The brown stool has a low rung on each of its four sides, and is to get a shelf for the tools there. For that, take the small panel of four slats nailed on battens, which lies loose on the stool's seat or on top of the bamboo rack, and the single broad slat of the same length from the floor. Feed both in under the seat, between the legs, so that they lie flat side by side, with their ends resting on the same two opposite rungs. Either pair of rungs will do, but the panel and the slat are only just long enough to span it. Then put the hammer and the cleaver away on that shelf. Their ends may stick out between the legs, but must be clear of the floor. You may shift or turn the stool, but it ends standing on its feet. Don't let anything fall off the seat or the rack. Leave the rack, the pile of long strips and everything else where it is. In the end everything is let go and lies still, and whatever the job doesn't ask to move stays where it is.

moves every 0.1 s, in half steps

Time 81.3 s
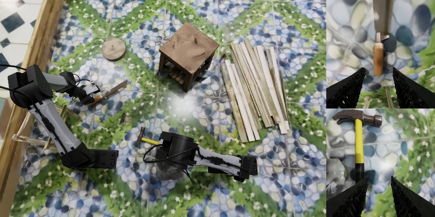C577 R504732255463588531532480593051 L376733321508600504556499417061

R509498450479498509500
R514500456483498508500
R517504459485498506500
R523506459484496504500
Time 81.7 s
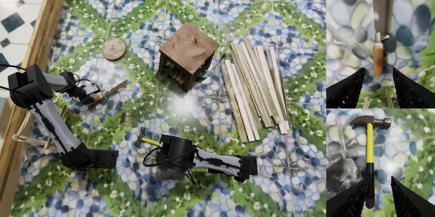C577 R503732249458588523531490595051 L376733321508600504556499417061

R525506464486498502500
R522504469488498502500
R522502469490498501500
R524504468490498501500
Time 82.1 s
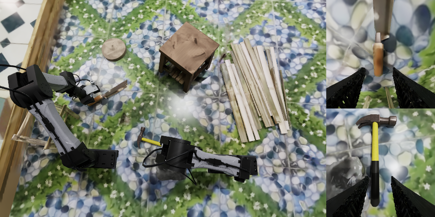C577 R504732246456588518530496595051 L376733321508600504556499417061

R526504470490498499500
R525504476492498499500
R522502483494500499500
R520502487
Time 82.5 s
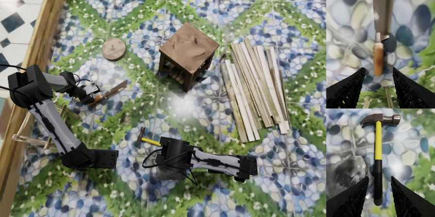C577 R504732244454588515529499596051 L376733321508600504556499417061

R523502489
R525502489
R525502491
R521502491
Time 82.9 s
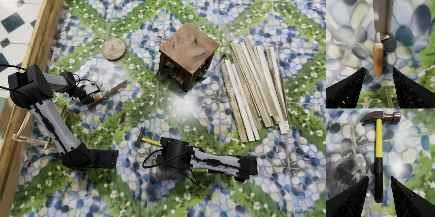C577 R506732243455588514530500596051 L376733321508600504556499417061

R511502494
hold
hold
hold
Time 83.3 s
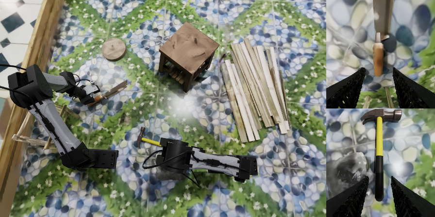C577 R507732242455588514529500596051 L376733321508600504556499417061

hold
R496518499500498498500
R490538497498496498500
R482552500
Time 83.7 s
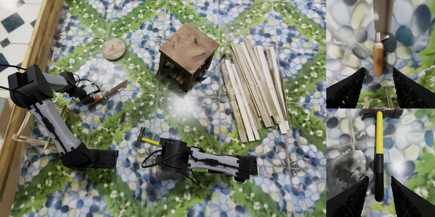C577 R508735242457589513529500596051 L376733321508600504556499417061

R474550504
R475540505
R478534505503498504500
R484524504
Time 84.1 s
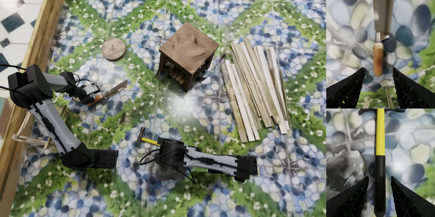C577 R505743242456589512529501596051 L376733321508600504556499417061

R489520506
R485514506
R481516507
R485518506
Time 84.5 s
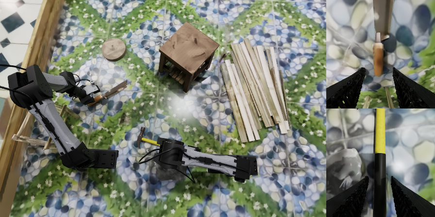C577 R505746242456589512529501596051 L376733321508600504556499417061

R487518506
R487516506
R485510506
R485504506
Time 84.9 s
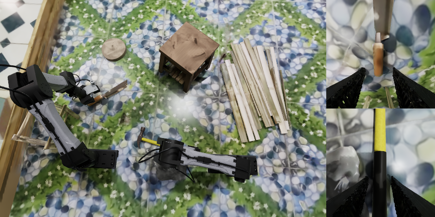C577 R505748242456589512529501596051 L376733321508600504556499417061

R485500506
R485500506
R485500506
R485500506
R489500506502500502460
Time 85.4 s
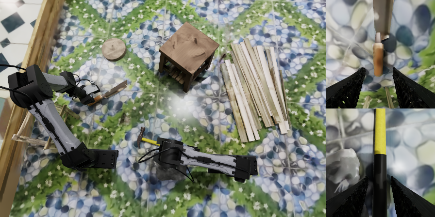C577 R504748242455589512529501596042 L376733321508600504556499417061

R495500505502500500460
R499500504502500498467
R498500502502498498472
R498500502502498498472
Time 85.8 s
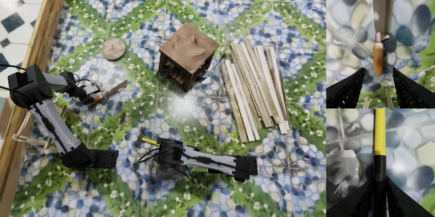C577 R504748243455588513529501596029 L376733321508600504556499417061

R498500500500498498472
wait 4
R491478505505500505490
R482454513508500511490
R478428515510500515490
R474404516509500521490
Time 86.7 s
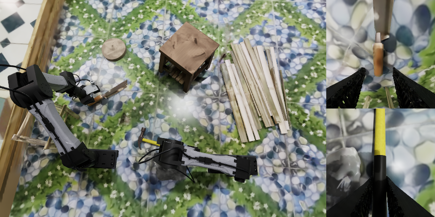C577 R506745242458590512527500596029 L376733321508600504556499417061

R464394515509502525490
R452394517508504529490
R440384518508504529490
R438378521505506525490
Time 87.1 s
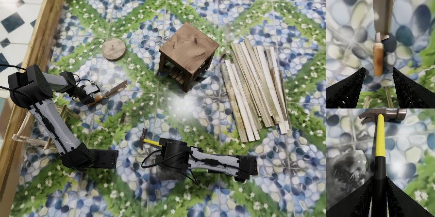C577 R506733242457589512525499597029 L376733321508600504556499417061

R429360530507510521490
R425350539507514519490
R418344550509524519490
R421350559511532521490
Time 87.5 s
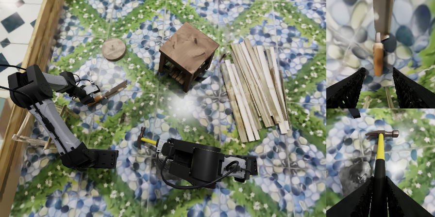C577 R499715244455588513526499596029 L376733321508600504556499417061

R412382566516540526490
R401412574521546534490
R407434569521544535490
R399442570524550543490
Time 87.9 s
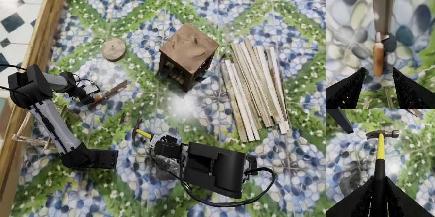C577 R491705251456586525540493591029 L376733321508600504556499417061

R386448570529552551490
R380458571534558556490
R383458575536562560490
R402456578540568559490
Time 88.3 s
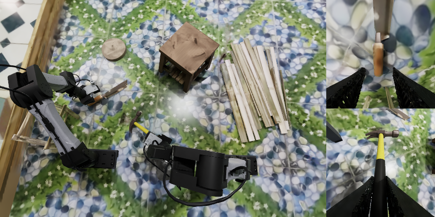C577 R484710255460582541554485583029 L376733321508600504556499417061

R416456582542572559490
R432454580544574559490
R444456578544574557490
R460458578546576554490
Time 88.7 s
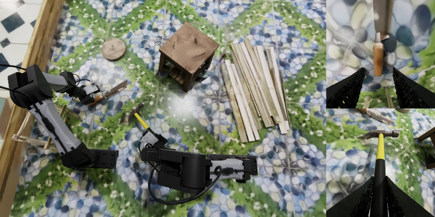C577 R480714260465574557570480569029 L376733321508600504556499417061

R474460576545576550490
R492466578547576546490
R511472577548576540490
R523476580549576536490
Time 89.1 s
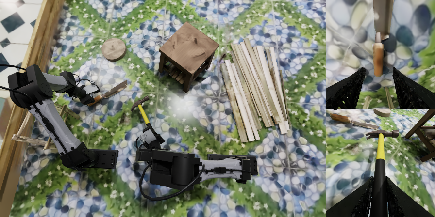C577 R478718267478564573588480544029 L376733321508600504556499417061

R533476580551574533490
R538474584553574531490
R542470589552574529490
R548462600552574525490
